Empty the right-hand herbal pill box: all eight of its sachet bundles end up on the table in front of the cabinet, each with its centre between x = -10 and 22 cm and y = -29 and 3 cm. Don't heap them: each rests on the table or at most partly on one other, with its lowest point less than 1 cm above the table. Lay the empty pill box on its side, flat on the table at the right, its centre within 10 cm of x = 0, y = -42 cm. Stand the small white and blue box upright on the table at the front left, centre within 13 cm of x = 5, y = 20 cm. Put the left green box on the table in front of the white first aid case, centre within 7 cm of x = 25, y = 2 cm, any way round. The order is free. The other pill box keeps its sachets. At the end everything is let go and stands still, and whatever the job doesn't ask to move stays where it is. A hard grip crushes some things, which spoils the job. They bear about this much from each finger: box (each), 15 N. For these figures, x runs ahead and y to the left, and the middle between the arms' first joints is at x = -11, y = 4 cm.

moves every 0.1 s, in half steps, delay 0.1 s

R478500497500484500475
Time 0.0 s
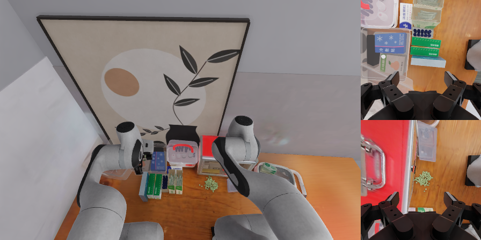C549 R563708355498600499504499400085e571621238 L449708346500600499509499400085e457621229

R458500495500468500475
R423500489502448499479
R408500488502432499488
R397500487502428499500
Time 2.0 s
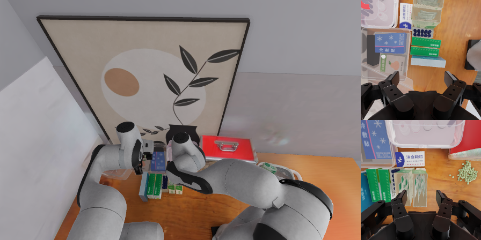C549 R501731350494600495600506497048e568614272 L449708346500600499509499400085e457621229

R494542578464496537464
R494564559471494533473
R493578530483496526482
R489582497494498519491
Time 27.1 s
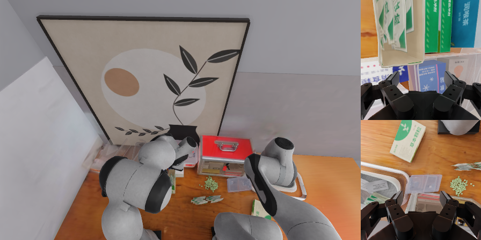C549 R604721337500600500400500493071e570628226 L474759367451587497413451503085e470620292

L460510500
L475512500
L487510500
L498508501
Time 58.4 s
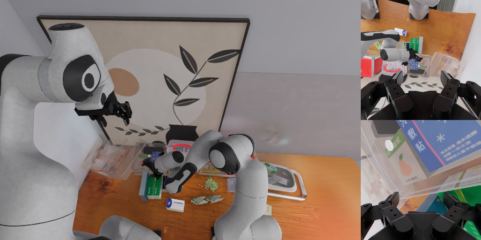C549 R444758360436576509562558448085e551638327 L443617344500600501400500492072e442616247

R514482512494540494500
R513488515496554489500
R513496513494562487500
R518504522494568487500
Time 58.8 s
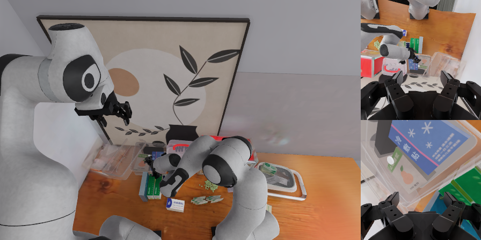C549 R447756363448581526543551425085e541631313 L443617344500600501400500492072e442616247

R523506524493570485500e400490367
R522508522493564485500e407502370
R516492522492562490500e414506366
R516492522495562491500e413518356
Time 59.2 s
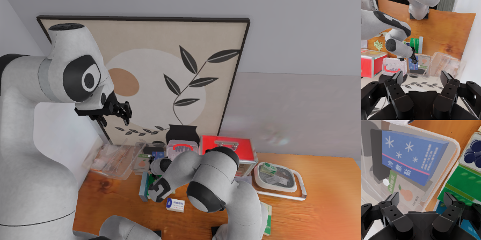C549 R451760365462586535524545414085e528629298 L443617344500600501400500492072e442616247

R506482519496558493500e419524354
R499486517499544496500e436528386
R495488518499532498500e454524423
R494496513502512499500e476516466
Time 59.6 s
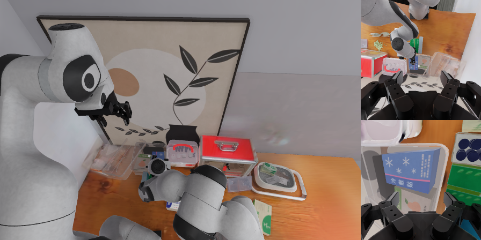C549 R453759368476588541501543410085e518632282 L443617344500600501400500492072e442616247

R504508511
R505506509
R496502499
R494500496
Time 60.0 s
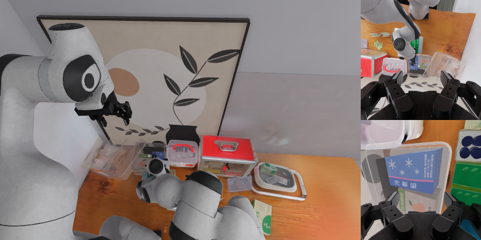C549 R453759370478588543498543410085e515634278 L443617344500600501400500492072e442616247

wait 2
R500504500
R498506501
R496512501
R494514502
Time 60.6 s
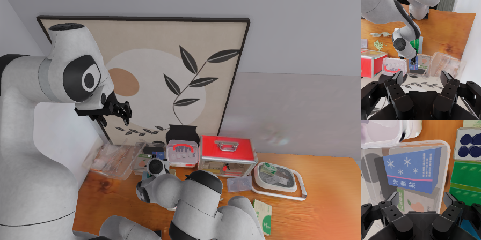C549 R453760369478588542498543410085e515634278 L443617344500600501400500492072e442616247

R496512501
R496508501
R498504494
R498504488
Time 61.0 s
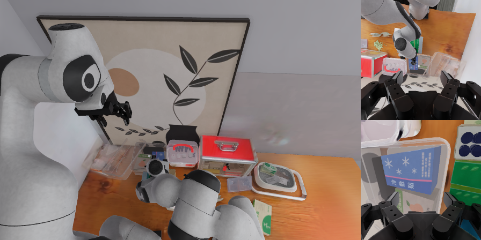C549 R452762370478588542498543410085e514635279 L443617344500600501400500492072e442616247

R499504477
R500502468499500503500
R501502458497498505500
R503502451497496505500
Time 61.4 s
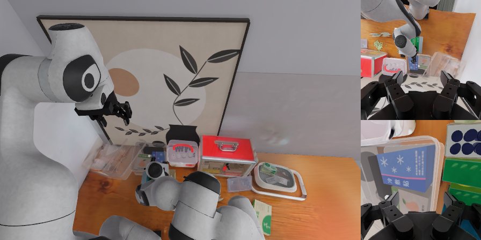C549 R452762364476588542498543410085e515634278 L443617344500600501400500492072e442616247

R501502445498496507500
R500502441499496509500
R501504439497496509500
R502504442497496509500
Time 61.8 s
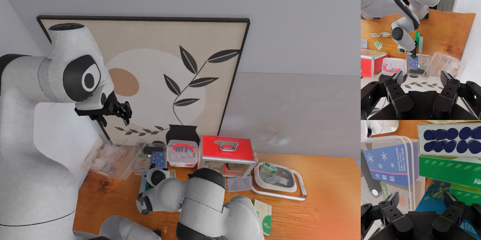C549 R452762352469586540498541409085e520630280 L443617344500600501400500492072e442616247

R500510443484498507500
R500516443472498503500
R501516451464498499500
R499516452465498501500
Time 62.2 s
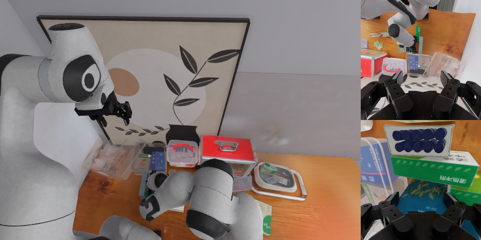C549 R452764341467591524498525403085e527627287 L443617344500600501400500492072e442616247

R498514461473498502500
R498510475482500502500
R501492489487500500500
R501474496487498500500
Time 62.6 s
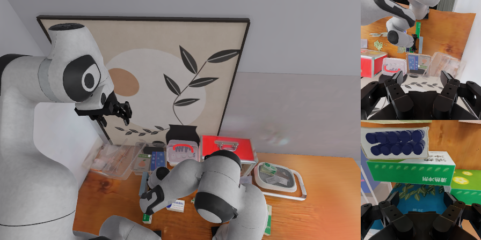C549 R452765335466593510498510401085e534624293 L443617344500600501400500492072e442616247

R506450494481498500467
R511438488475496500467
R508430460470490499471
R506428435468488498480
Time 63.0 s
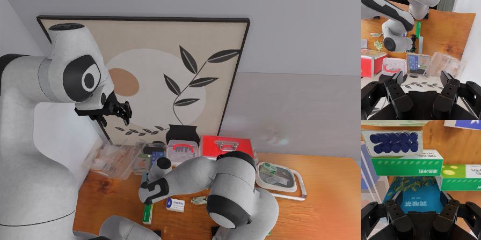C549 R453755333466594496500496400068e542620289 L443617344500600501400500492072e442616247

R505438425472474499489
R505448431478462503500
R504478446490440508500
R499498458501422510500
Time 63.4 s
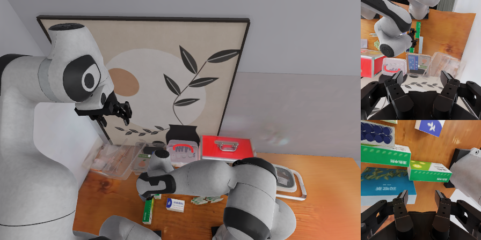C549 R454743318470591472525479406052e550616282 L443617344500600501400500492072e442616247

R496512463506420511500
R495512466506420513500
R498510467509420514500
R498508467508420512500
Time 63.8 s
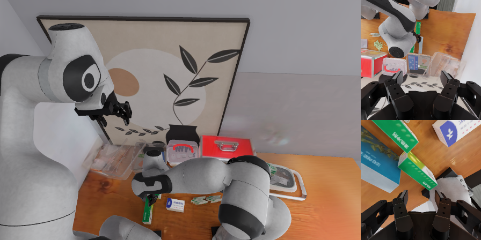C549 R454744308484590460582490444052e546618285 L443617344500600501400500492072e442616247

R495510466508422512500
R496510470508426510500
R498508480504448507500
R498504486504468505500
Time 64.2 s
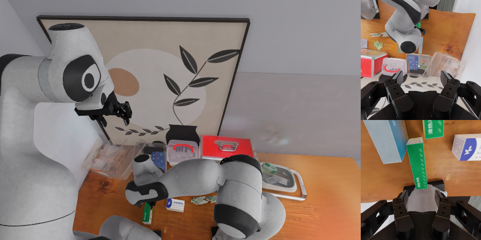C549 R454746302497592460599498489052e544619285 L443617344500600501400500492072e442616247

R499502498501486504500
hold
hold
hold
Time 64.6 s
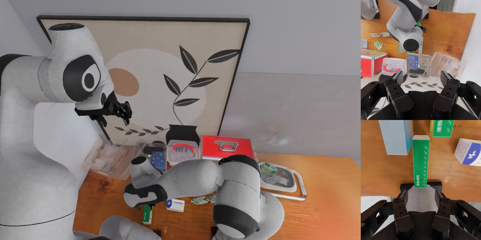C549 R454746301499592461600500499052e542619286 L443617344500600501400500492072e442616247

R499518503
R499534503502500499500
R496562501504502499500
R496576501506502498500
R496572501
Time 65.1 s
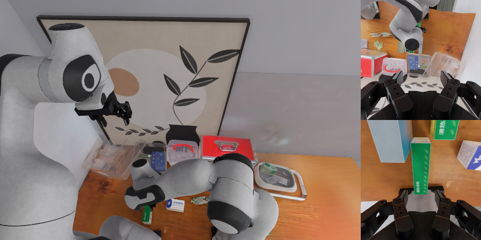C549 R453757301499593463600500498052e537622289 L443617344500600501400500492072e442616247

R497562503
R497548503
R498548501
R498536501
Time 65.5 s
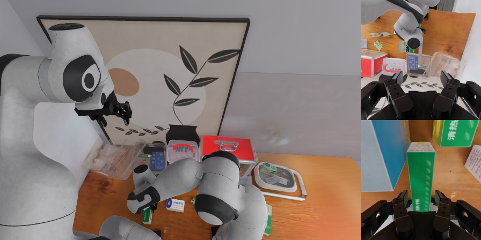C549 R453769301500593463600499497052e531626293 L443617344500600501400500492072e442616247

R498522501
R498506501
hold
hold
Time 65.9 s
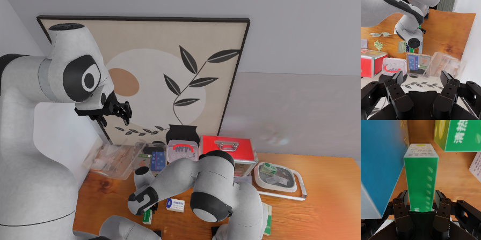C549 R453772301500593464600499497052e528628295 L443617344500600501400500492072e442616247

hold
R498502501502500499482
R498502501502500499482
R500502500500500500486
R500500500500500500495
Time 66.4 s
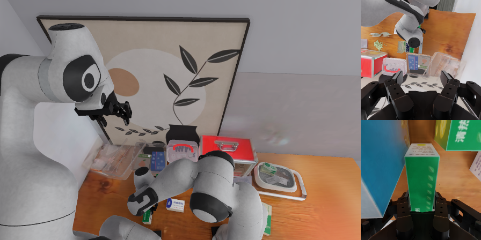C549 R453772301500593464600499498037e528628294 L443617344500600501400500492072e442616247

R501486502
R500470500
R502428499
R503400497
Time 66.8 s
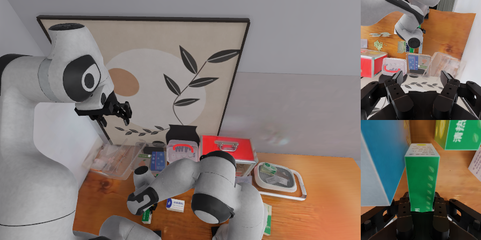C549 R453766301499593464600500498034e532625292 L443617344500600501400500492072e442616247

R504384499
R504388499
R504404499
R503414497
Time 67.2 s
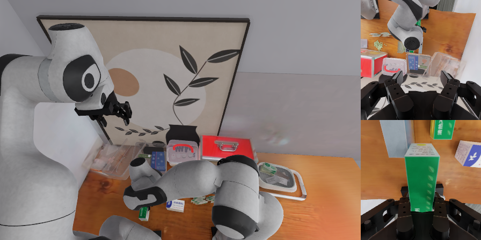C549 R453742301499593464600500498034e543618284 L443617344500600501400500492072e442616247

R503456497
R502490499
R502508499
hold
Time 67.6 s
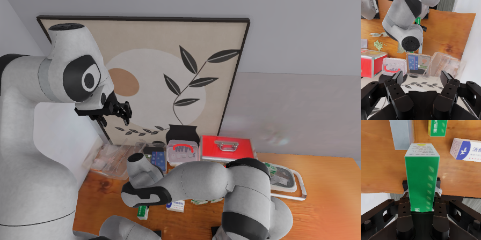C549 R453737301500593464600499497034e547617282 L443617344500600501400500492072e442616247

R499496498
hold
hold
hold
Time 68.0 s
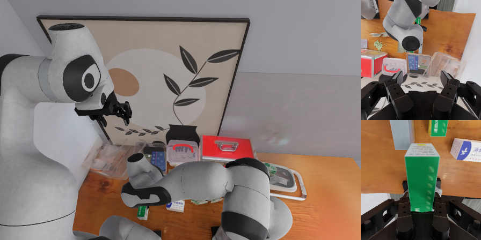C549 R453737301500593464600499498034e549616281 L443617344500600501400500492072e442616247

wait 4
R514478512
R527458525
R557434547500498500500
R577428557500494500500
R598456567500488500500
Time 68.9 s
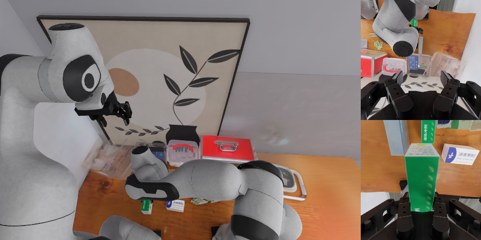C549 R464725309500593464600499499034e556615278 L443617344500600501400500492072e442616247

R604482567498482501500
R608506566498480501500
R608502566500480500500
R608496566500480500500
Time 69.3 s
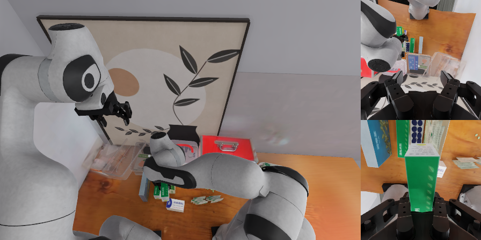C549 R487723324505593464599499513034e565614275 L443617344500600501400500492072e442616247

R608498566500478500500
R608504568500478500500
R608504566500480500500e506500494
R584542552500484500500e489500510
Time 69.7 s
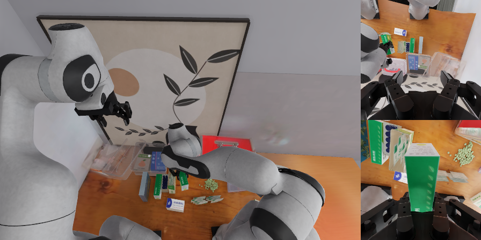C549 R507723336510593465596499527034e569614275 L443617344500600501400500492072e442616247

R564582540500488500500
R525626517500492500500
R504632507
R494624502
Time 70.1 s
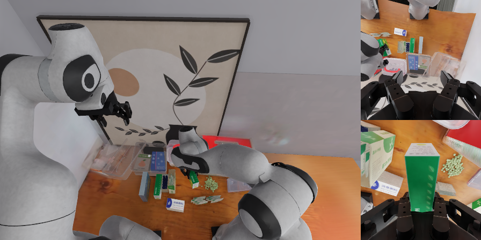C549 R519741343513593466594499534034e564614281 L443617344500600501400500492072e442616247

R494620502
R495598504
R495578504
R494546502
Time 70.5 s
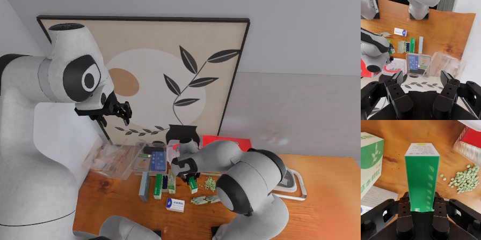C549 R519766343513593466594499534034e553619295 L443617344500600501400500492072e442616247

R496530501
R496516501
R496512501
R496506501
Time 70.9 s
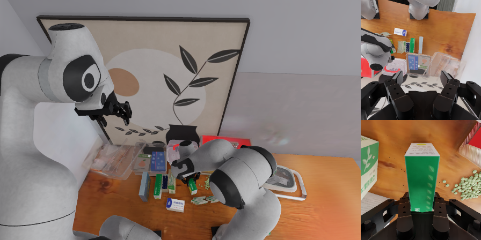C549 R519770343513593466594499534034e549620299 L443617344500600501400500492072e442616247

R496504501
R496502501
R496502501
hold
hold
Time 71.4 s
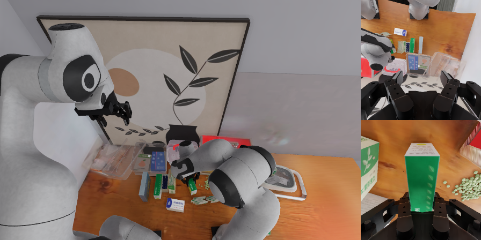C549 R518771343513593466594499534034e549621299 L443617344500600501400500492072e442616247

hold
hold
hold
R500502500500500500514
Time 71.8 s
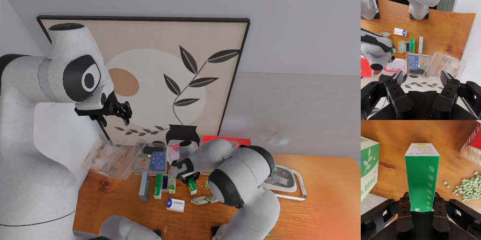C549 R518771343513593466594500534034e549621300 L443617344500600501400500492072e442616247

R500504500500500500514
R500482500500500500511
R500460500
R503422495
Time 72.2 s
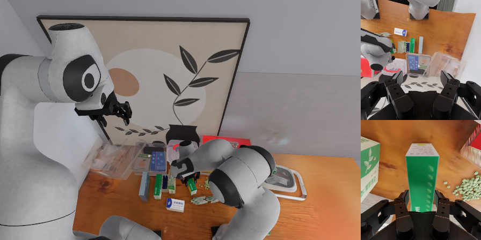C549 R518768343512593466594500534048e552619296 L443617344500600501400500492072e442616247

R506402492
R513400475
R518410458
R522426444
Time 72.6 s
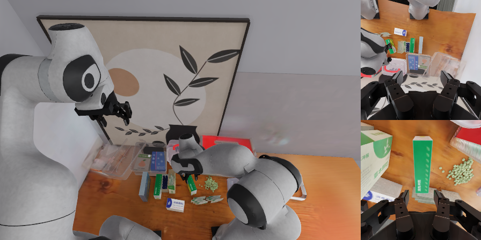C549 R519750340512593466594500534048e561615284 L443617344500600501400500492072e442616247

R519430443
R514450458
R510468474
R505490490
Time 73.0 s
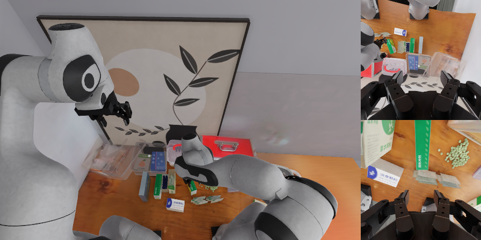C549 R522737331512593466594500534048e573614270 L443617344500600501400500492072e442616247

R503498495
hold
hold
hold
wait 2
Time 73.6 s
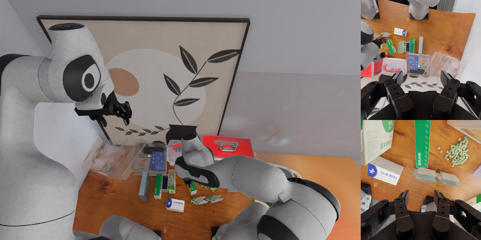C549 R522736330512593466594500534048e574614268 L443617344500600501400500492072e442616247

hold
hold
hold
hold
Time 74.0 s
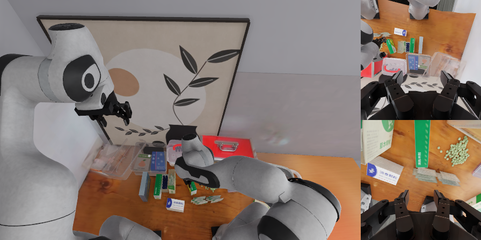C549 R522736330513593466594500534048e574614268 L443617344500600501400500492072e442616247

hold
hold
hold
hold
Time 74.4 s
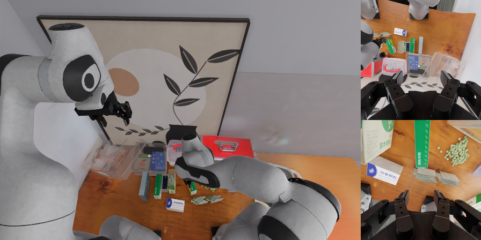C549 R522736330513593466594500534048e574614268 L443617344500600501400500492072e442616247

done
